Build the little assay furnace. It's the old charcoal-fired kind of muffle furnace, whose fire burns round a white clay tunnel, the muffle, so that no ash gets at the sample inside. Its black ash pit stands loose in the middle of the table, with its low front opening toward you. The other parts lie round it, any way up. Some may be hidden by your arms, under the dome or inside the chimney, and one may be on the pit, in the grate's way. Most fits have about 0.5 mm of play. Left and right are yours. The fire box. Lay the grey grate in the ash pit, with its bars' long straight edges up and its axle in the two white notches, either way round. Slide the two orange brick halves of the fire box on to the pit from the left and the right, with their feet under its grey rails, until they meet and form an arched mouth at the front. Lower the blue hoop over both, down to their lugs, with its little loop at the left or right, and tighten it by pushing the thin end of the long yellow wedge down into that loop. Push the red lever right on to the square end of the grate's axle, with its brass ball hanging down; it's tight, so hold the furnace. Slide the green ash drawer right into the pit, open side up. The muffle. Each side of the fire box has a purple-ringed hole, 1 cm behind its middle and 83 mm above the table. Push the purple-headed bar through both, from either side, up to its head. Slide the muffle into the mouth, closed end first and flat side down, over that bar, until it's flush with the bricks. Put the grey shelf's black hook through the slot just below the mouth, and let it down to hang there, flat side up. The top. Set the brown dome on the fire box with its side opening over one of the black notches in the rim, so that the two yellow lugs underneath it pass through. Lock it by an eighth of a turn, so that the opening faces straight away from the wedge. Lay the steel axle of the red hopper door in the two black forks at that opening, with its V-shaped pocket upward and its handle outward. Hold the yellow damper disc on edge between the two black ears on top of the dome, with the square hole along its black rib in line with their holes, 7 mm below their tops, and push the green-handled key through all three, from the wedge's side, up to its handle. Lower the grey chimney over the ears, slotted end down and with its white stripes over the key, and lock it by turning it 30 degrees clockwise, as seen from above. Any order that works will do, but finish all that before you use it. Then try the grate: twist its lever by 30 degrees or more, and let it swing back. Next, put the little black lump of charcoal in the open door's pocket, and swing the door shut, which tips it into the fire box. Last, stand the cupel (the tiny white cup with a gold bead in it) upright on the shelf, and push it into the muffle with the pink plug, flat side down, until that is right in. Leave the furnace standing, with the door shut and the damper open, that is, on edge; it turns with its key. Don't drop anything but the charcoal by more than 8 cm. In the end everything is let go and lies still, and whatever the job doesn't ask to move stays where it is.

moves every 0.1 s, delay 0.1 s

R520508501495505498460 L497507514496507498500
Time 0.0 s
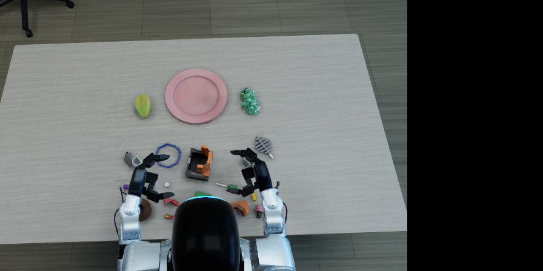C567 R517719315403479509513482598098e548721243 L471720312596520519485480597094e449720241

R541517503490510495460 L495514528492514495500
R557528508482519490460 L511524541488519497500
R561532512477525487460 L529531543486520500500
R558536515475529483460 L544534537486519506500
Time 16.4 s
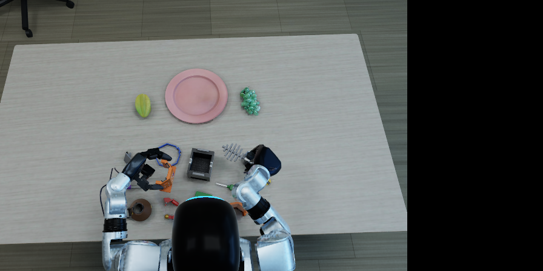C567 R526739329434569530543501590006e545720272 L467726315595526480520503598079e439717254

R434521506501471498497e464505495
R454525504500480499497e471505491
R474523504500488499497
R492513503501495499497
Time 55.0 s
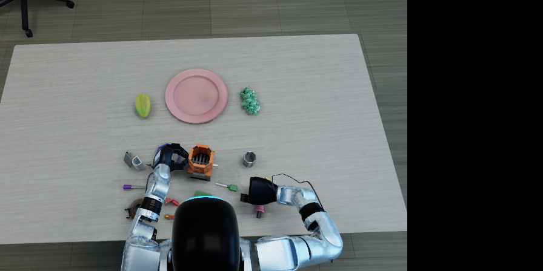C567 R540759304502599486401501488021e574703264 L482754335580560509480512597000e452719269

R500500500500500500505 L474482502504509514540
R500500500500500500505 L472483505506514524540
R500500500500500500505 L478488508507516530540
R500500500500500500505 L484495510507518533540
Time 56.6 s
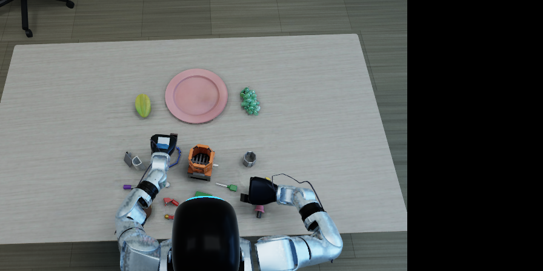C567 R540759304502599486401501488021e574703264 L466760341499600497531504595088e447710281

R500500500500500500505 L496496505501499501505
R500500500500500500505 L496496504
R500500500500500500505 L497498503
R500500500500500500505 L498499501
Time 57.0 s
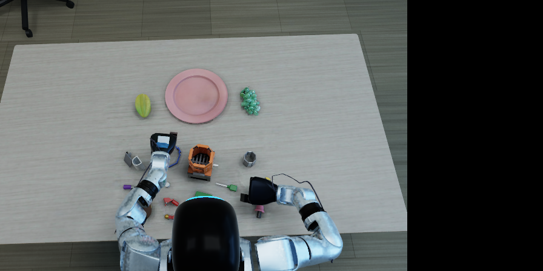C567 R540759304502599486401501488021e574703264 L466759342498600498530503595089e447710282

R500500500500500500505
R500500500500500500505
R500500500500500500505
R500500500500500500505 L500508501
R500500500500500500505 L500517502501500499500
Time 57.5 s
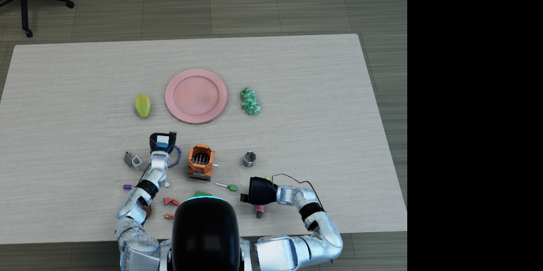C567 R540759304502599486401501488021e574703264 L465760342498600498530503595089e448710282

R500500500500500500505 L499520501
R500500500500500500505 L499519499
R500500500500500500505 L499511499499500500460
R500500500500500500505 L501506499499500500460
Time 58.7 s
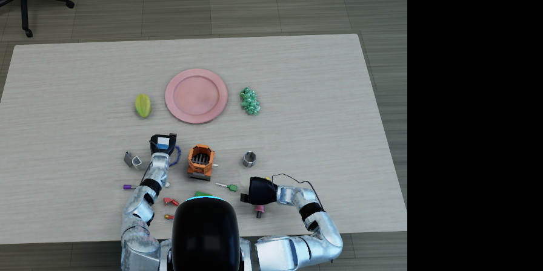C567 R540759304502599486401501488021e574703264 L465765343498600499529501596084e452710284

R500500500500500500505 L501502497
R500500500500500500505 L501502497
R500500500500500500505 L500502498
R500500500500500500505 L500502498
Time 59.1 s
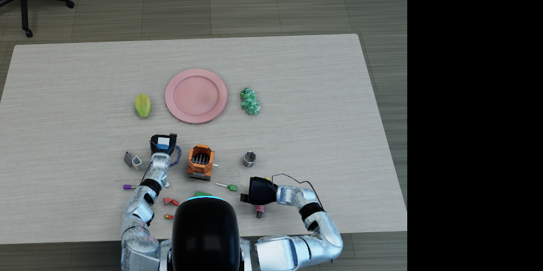C567 R540759304502599486401501488021e574703264 L465765343498600499530501596084e451711283

R500500500500500500505 L500502498
R500500500500500500505 L500502498
R500500500500500500505 L500502498
R500500500500500500505 L500502498
R500500500500500500505 L500502498
R500500500500500500505 L500502498
R500500500500500500505 L500501499
R500500500500500500505 L500501499
R500500500500500500505
R500500500500500500505
R500500500500500500505
R500500500500500500505
R500500500500500500505 L500493499
R500500500500500500505 L500485499
R500500500500500500505 L500471500
R500500500500500500505 L499457506504499501490
R500500500500500500505 L500457511506499501490
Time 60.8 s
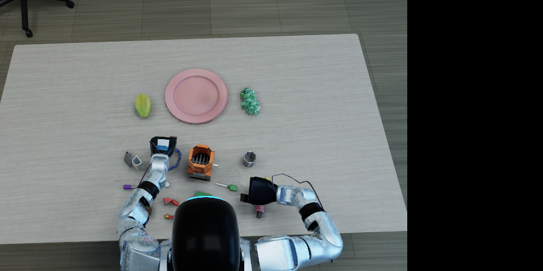C567 R540759304502599486401501488021e574703264 L465761340499600493530507595084e448710281

R500500500500500500505 L502466511506500500490
R500500500500500500505 L499479510506499500490
R500500500500500500505 L496483512506499501490
R500500500500500500505 L496487511506498501490
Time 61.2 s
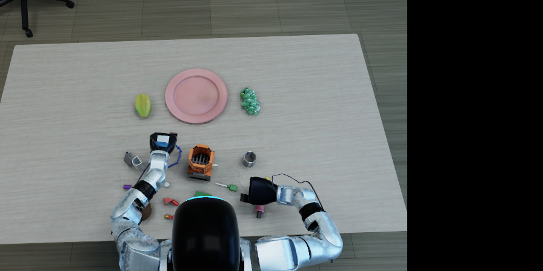C567 R540759304502599486401501488021e574703264 L467755340500600494531506595084e444709281

R500500500500500500505 L495488511506499501490
L496487512506499501490
L496487512506499501490
L497490509505499501490
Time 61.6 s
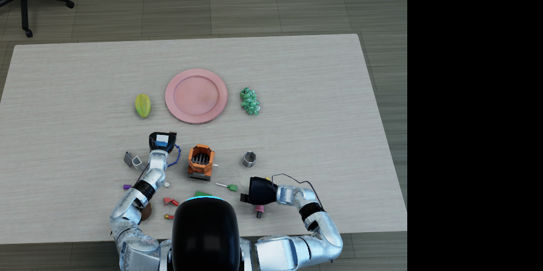C567 R540759304502599486401501488021e574703264 L466754341499600496530504595084e444709281

L498493506504499501490
L499496504
L500497502
L500499501
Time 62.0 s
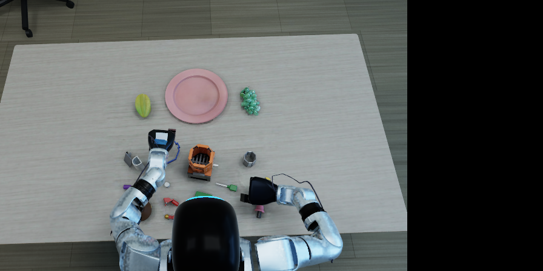C567 R540759304502599486401501488021e574703264 L465752342498600499529502596084e444709281

hold
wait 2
L495481498499504498490
L489461496498507497490
L502444489497517494490
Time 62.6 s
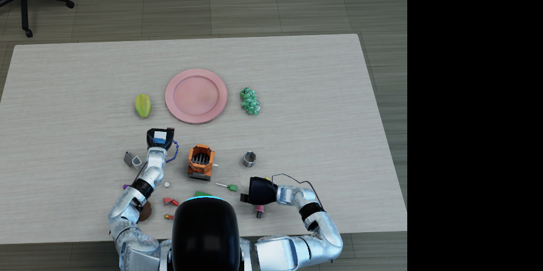C567 R540759304502599486401501488021e574703264 L462746343497600499531502595084e441706281

L521442482495524491490
L540447478496531492490
L550453478498533494490
L559470477500532499490
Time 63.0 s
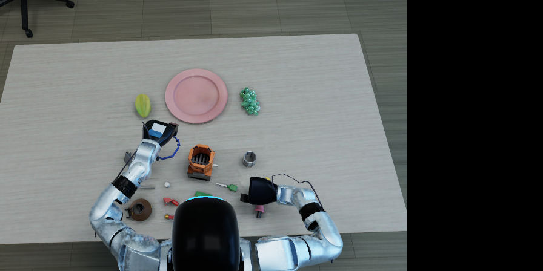C567 R540759304502599486401501488021e574703264 L472727337503600495560502580084e435700282

L562484478502529503490
L557505482503521505490
L546519488503513506490
L528522494501506504490
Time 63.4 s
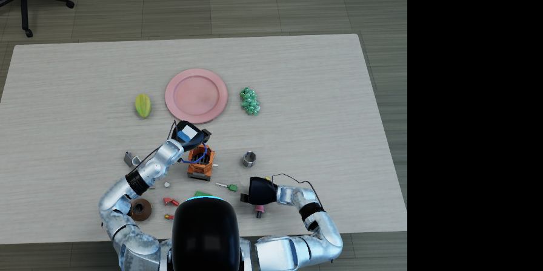C567 R540759304502599486401501488021e574703264 L493726331499600498580502559084e440700287

L515518499
L505510501
L503505500
hold
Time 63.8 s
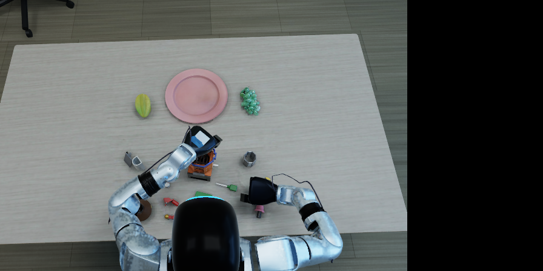C567 R540759304502599486401501488021e574703264 L496730331497600499581503558084e444702288

hold
hold
L501504499
L501508499499500498490
L500507499
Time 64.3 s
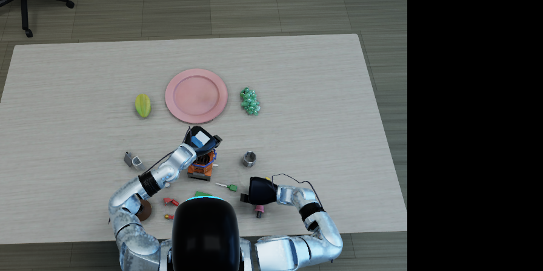C567 R540759304502599486401501488021e574703264 L496731331498600499581502558084e445702288

L500505499
L501502498
L501501498
L501501498
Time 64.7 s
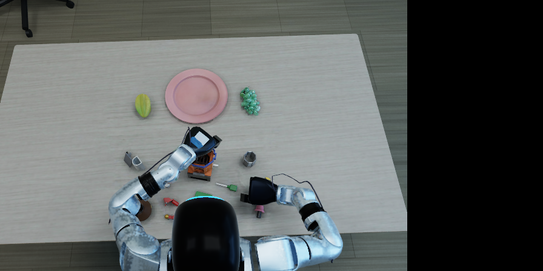C567 R540759304502599486401501488021e574703264 L496732331498600499581502559084e445703287

L501501498
L501501498
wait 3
L500501500
L500502500
L500503500
L500504501
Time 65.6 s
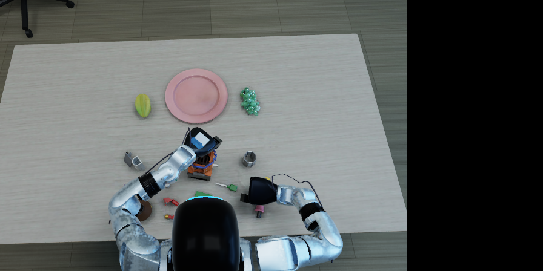C567 R540759304502599486401501488021e574703264 L496732330499600499581502558084e445703287

L499506501
L499507501
L499510500
L499512500
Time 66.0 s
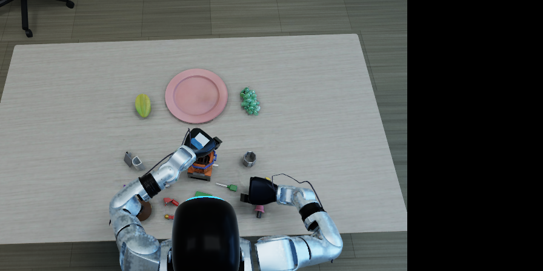C567 R540759304502599486401501488021e574703264 L496734330499600498581502558084e445704287

L499509501
L499505501
L500502500
hold
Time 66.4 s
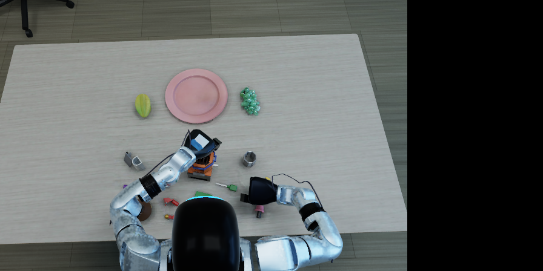C567 R540759304502599486401501488021e574703264 L496736331499600498581502558084e445704286

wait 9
L500502500500500501514
L500502500500500501514
L500502500500500501512
L499501500501500501507
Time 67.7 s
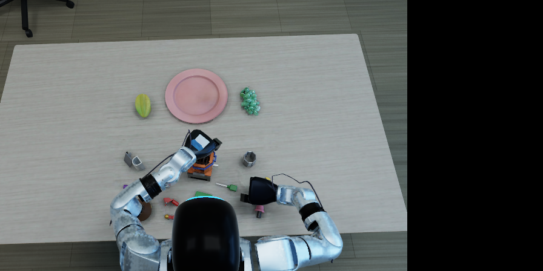C567 R540759304502599486401501488021e574703264 L497737330499600498581502558087e445704286

L499500501501500500506
L499499501501500500505
L499499501500500500505
L499490501500500500505
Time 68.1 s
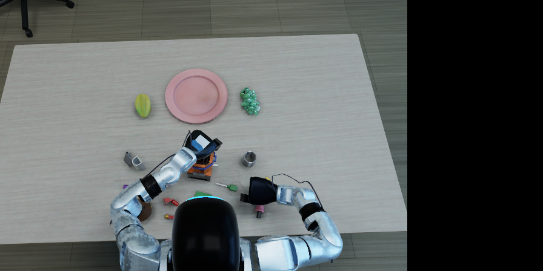C567 R540759304502599486401501488021e574703264 L496737330498600499581502558088e445704286

L500481501500500500505
L501476501
L501477501
L500486500
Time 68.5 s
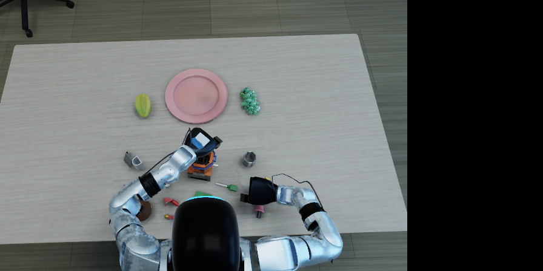C567 R540759304502599486401501488021e574703264 L496731330497600499582503557089e445703287

L501492500
L501496501
L500497501
L501497501
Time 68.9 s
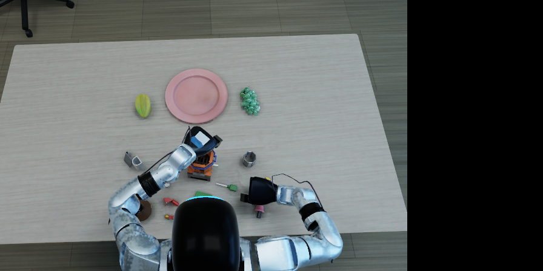C567 R540759304502599486401501488022e574703264 L496730330498600499582503558089e444702287

L501498501
L500498501
hold
hold
hold
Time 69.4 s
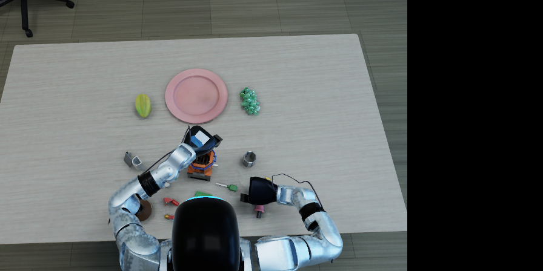C567 R540759304502599486401501488022e574703264 L496729331498600499582502558089e444702288

hold
R500509499
R499518498
R500522498
R501520497
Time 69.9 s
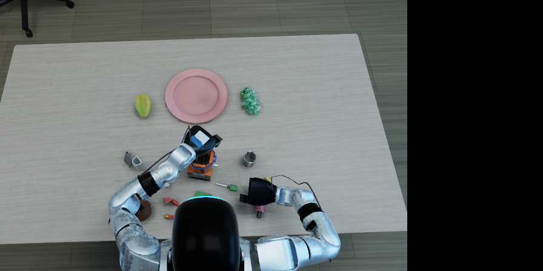C567 R540763304502599487401500488022e573705265 L496729331498600499582502558089e444702288

R502513498500500499476
R501507498500500499476
R500502499500500499484
R499501499500500500491
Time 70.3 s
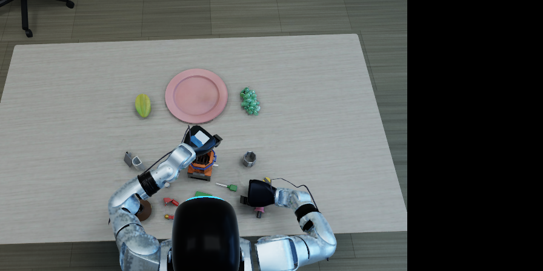C567 R541766304502599487401501489012e572706265 L496729331498600499581502558089e444702288

R499502498500500500491
R499502498500500500491
R500501498
R500501498
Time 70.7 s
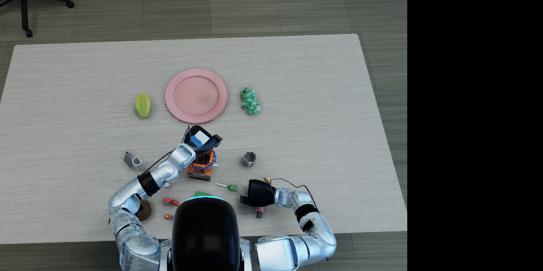C567 R540766304502599487401501489012e572706265 L496729331498600499581502558089e444702288

R500501498
R500501498
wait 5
R500493499
R501485500
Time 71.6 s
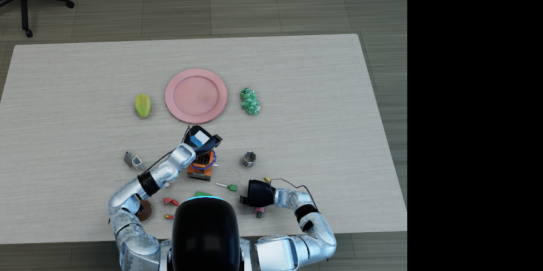C567 R540766303503599488401502489012e573705264 L496729331498600499581502558089e444702288

R500470501
R498458506502500502491
R496462506502500503491
R495471506502500503491
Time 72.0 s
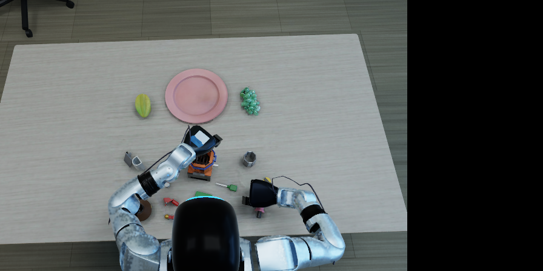C567 R541756302505599485401503488012e576701263 L496729331498600499581502558089e444702288

R496483506502501503491
R498490506502501502491
R498494505502501502491
R499495505
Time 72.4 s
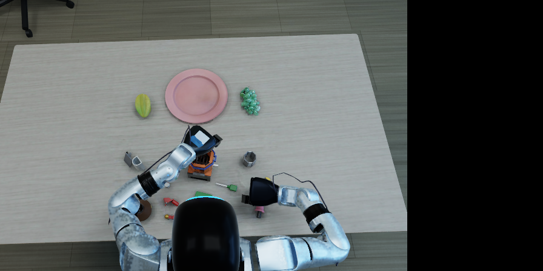C567 R541754302504599485401503488012e577699263 L496729331498600499581502558089e444702288

R499494506502500502491
R499494506503500502491
R499495505
R500497503
R500499502
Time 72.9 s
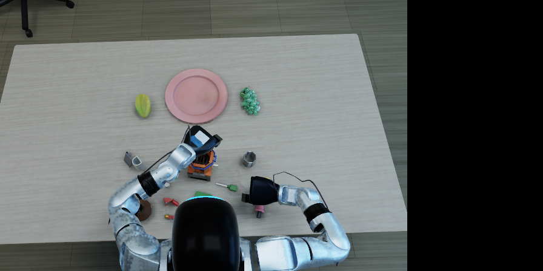C567 R540753303503599487401501488012e577699263 L496729331498600499581502558089e444702288

hold
hold
hold
hold
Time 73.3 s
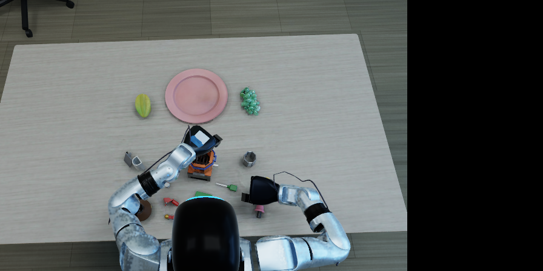C567 R540752303502599487401501488012e577699263 L496729331498600499581502558089e442702286

R494481505494508506491 L486485493496494493500
R488462509488515512491 L473469486491489486500
R479452514481523521491 L455466476486482477500
R474454516478527526491 L448471470483480470500
R472460518476530528491 L441478467482477468500
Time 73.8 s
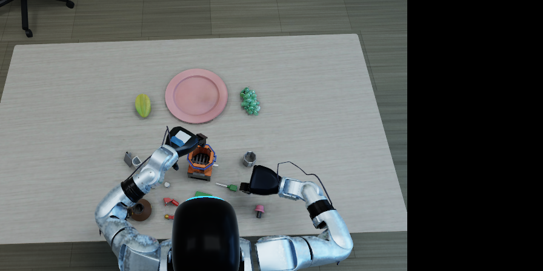C567 R535740307481594472402484513012e578697264 L481722323520597484568498573089e433701276

R474464519476531528491 L441477469483477466500
R473467520476531528491 L441479470484477466500
R474470519476531528491 L439481472485477466500
R474473519476531527491 L439485474486477469500
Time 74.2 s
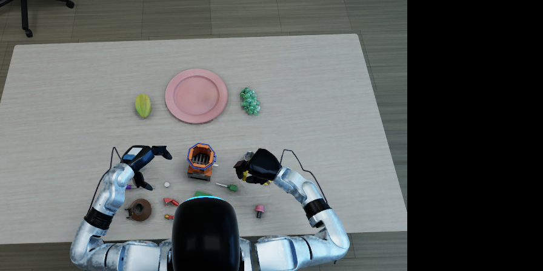C567 R526729314441572463424465554012e576700264 L460719311561575475542497591089e424701254

R475475519476530526491 L440488474486477470500
R475478519476530526491 L453492479489483477500
R476480519476530526491 L465494484491487483500
R476482519476530525491 L482497491495494491500
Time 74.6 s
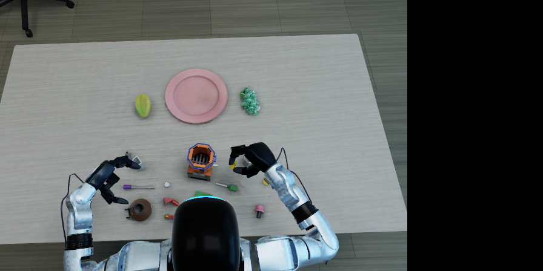C567 R517721321411538475462468587012e570707265 L443716303584551483520500598089e424701242

R477485519476530525491 L492500494497497496500
R478492517476528523491 L498502496
R479499516477527522491 L499502496
R485508512483520515491 L499502496
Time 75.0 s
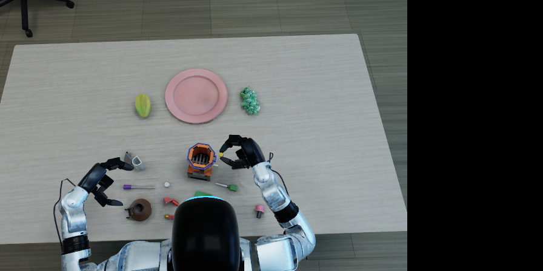C567 R509718328400505503503490599012e560715268 L441715303586548484518501598089e425701241

R490514507489513510491 L499502496
R496511504496506503491 L500502498
R497505501
R497499500
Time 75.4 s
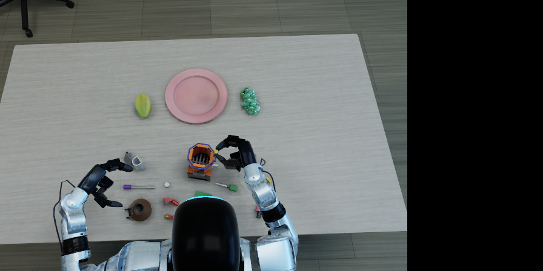C567 R508722330401498515515502599012e553719268 L441715302587548484517502598089e425701241

R496498499
R496498499
R496498498
R496498498
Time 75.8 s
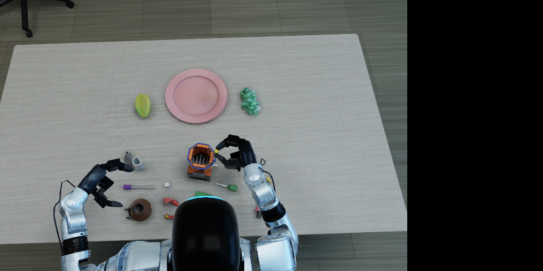C567 R507722330401498515515501599012e553719268 L441716302586547484517502598089e425701241

R497498499
R498498499
hold
hold
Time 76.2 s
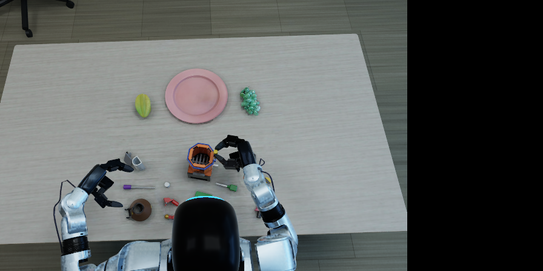C567 R507721330401497515515500599012e553719268 L441716302586547484517502598089e425701241

hold
hold
R500505501500500502491
R500509503501499503491
R500509502501499503491
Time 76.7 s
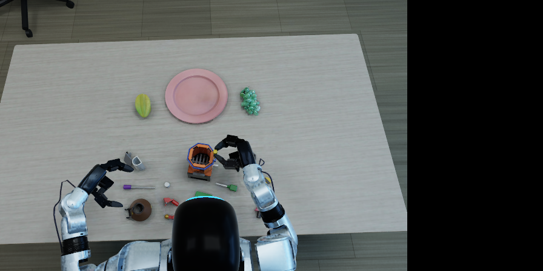C567 R507722330401495514514500599012e552720267 L441716302586547484517502598089e425701241

R501505501
hold
hold
hold
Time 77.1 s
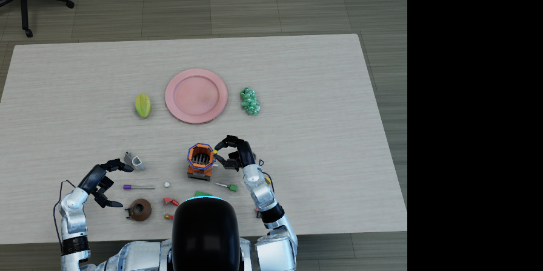C567 R507723330401494514514499599012e552720267 L441716302586547484517502598089e425701241

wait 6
R500501500
R500502500
R500503500
R499503500
R499504500
R499504500
